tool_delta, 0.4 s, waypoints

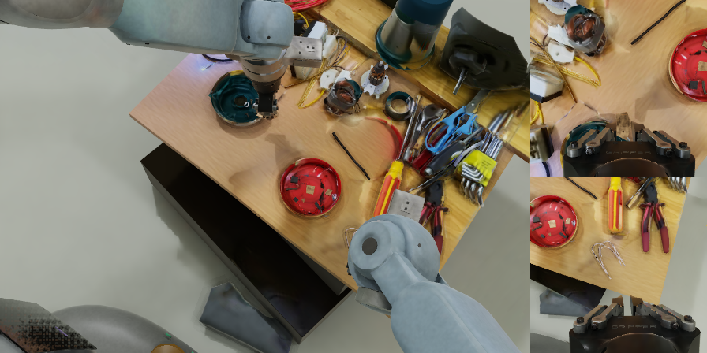R 171 965 207, 10 98 14, 94 -5 -34, 11. L 9 1042 528, 5 100 5, -9 5 -100, 21. Camera 1098, 0 93 36, 100 0 0

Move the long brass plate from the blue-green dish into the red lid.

R500500500500500500499 L573579498504509501495
